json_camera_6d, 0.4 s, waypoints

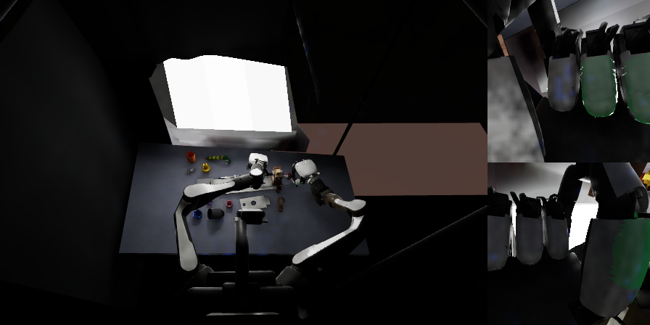R 257 68 1393, -68 22 70, 10 97 -20, 15, tips 30 94 68, 32 53 72, 19 75 5, 35 73 -7, 50 72 -24. L 79 64 1393, 48 45 75, -7 -83 55, 18, tips 39 -99 65, 37 -56 68, 19 -76 8, 34 -74 -5, 46 -74 -24. Camera 1294, 1 -54 -84
{"right": {"position": [0.257, 0.068, 1.393], "rotation": [0.728, 0.069, 0.682, 0.099, 0.974, -0.205], "gripper": 0.015, "thumb": [0.030, 0.094, 0.068], "index": [0.032, 0.053, 0.072], "middle": [0.019, 0.075, 0.005], "ring": [0.035, 0.073, -0.007], "little": [0.050, 0.072, -0.024]}, "left": {"position": [0.079, 0.064, 1.393], "rotation": [-0.877, 0.311, 0.366, -0.067, -0.835, 0.547], "gripper": 0.018, "thumb": [0.039, -0.099, 0.065], "index": [0.037, -0.056, 0.068], "middle": [0.019, -0.076, 0.008], "ring": [0.034, -0.074, -0.005], "little": [0.046, -0.074, -0.024]}}

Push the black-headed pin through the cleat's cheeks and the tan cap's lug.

{"right": {"position": [0.254, 0.071, 1.388], "rotation": [0.729, 0.072, 0.681, 0.100, 0.973, -0.210], "gripper": 0.000, "thumb": [0.030, 0.094, 0.068], "index": [0.032, 0.053, 0.072], "middle": [0.019, 0.075, 0.005], "ring": [0.035, 0.073, -0.007], "little": [0.050, 0.072, -0.024]}, "left": {"position": [0.079, 0.064, 1.393], "rotation": [-0.877, 0.310, 0.367, -0.067, -0.835, 0.547], "gripper": 0.000, "thumb": [0.039, -0.099, 0.065], "index": [0.037, -0.055, 0.068], "middle": [0.019, -0.076, 0.008], "ring": [0.034, -0.074, -0.005], "little": [0.046, -0.074, -0.024]}}
